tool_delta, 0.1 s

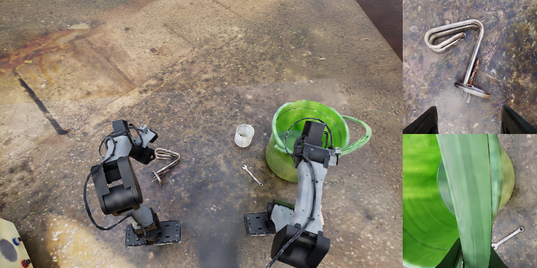R 365 802 391, 36 84 41, -7 46 -88, 14. L -248 923 455, 26 92 28, 84 -8 -53, 52. Camera 1161, -2 86 52, 100 2 0

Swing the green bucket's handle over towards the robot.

R500536530504499527496 L497501541492502515498
